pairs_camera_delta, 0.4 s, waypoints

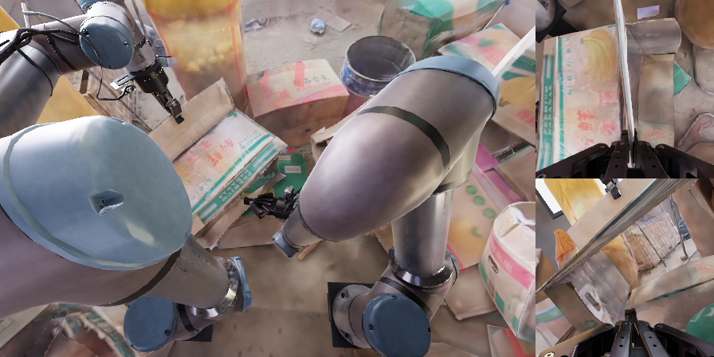R -74 82 791, -95 -16 28, 33 -48 82, 0. L -276 -186 673, 18 55 82, -70 -52 50, 5. Camera 938, -2 -43 -90

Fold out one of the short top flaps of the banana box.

R: position x=-57 y=-3 z=-16 rotation rx=-34.8 ry=-19.0 rz=-7.2 grip=-1 | L: position x=+0 y=+0 z=+0 grip=-5
